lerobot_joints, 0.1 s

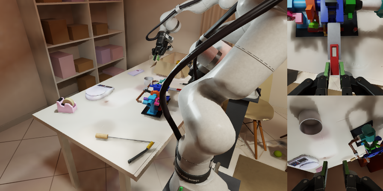R joints 9 17 -2 -111 47 119 88, 583 -272 212, -7 62 -78, -95 20 24, 30. L joints -145 32 71 -132 0 147 -88, 233 -22 144, 50 6 -86, 20 -98 5, 17. Camera -104 936 642, 49 -73 -48, -83 -55 -1
{"right_j1.pos": 9.3, "right_j2.pos": 17.4, "right_j3.pos": -2.5, "right_j4.pos": -111.4, "right_j5.pos": 46.9, "right_j6.pos": 119.2, "right_j7.pos": 87.6, "right_grip.pos": 34, "left_j1.pos": -145.5, "left_j2.pos": 32.1, "left_j3.pos": 71.4, "left_j4.pos": -132.4, "left_j5.pos": -0.4, "left_j6.pos": 147.1, "left_j7.pos": -87.9, "left_grip.pos": 20}

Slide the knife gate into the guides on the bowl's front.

{"right_j1.pos": 9.3, "right_j2.pos": 17.4, "right_j3.pos": -2.5, "right_j4.pos": -111.4, "right_j5.pos": 46.9, "right_j6.pos": 119.2, "right_j7.pos": 87.6, "right_grip.pos": 34, "left_j1.pos": -145.7, "left_j2.pos": 32.2, "left_j3.pos": 71.5, "left_j4.pos": -132.9, "left_j5.pos": -0.3, "left_j6.pos": 146.7, "left_j7.pos": -88.4, "left_grip.pos": 0}
